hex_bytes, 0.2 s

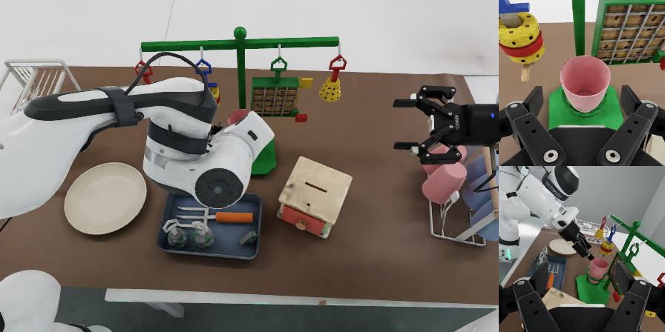R 269 482 388, -97 17 16, 12 -24 96, 84. L -28 633 503, 5 59 81, 100 1 -8, 87. Camera 856, 0 85 52, 100 0 0

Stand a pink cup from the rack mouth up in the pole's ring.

8008008008008008000AF88B6D16988067FE803000
